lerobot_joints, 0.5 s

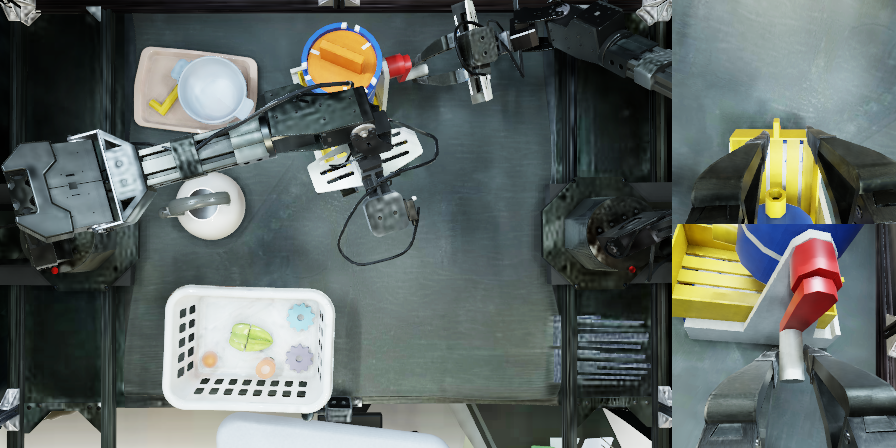R joints -63 13 32 79 56 -141, 270 -128 106, -13 85 -51, 94 27 22, 17. L joints 16 31 -29 -18 86 85, 81 -38 159, -28 -11 -95, -35 94 -1, 29. Camera 8 16 870, 1 -1 -100, 0 -100 1
{"right_j1.pos": -63.3, "right_j2.pos": 12.7, "right_j3.pos": 32.0, "right_j4.pos": 78.9, "right_j5.pos": 55.8, "right_j6.pos": -140.6, "right_grip.pos": 29, "left_j1.pos": 16.0, "left_j2.pos": 31.0, "left_j3.pos": -29.0, "left_j4.pos": -17.8, "left_j5.pos": 85.8, "left_j6.pos": 85.3, "left_grip.pos": 48}

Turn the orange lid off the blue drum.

{"right_j1.pos": -63.3, "right_j2.pos": 12.7, "right_j3.pos": 32.0, "right_j4.pos": 78.9, "right_j5.pos": 55.8, "right_j6.pos": -140.6, "right_grip.pos": 0, "left_j1.pos": 34.8, "left_j2.pos": 20.9, "left_j3.pos": -32.6, "left_j4.pos": -37.4, "left_j5.pos": 92.3, "left_j6.pos": 77.9, "left_grip.pos": 50}
